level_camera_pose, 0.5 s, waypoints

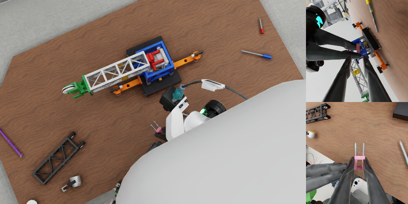R 17 720 69, -61 78 11, 63 40 67, 13. L 6 722 30, 44 29 85, -46 89 -7, 18. Camera 817, 0 99 17, 100 0 0
R504680267439578511563540567013 L502680258544529585454589493018

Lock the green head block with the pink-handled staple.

R504680267439578511562540567000 L504682263545528585457590493018
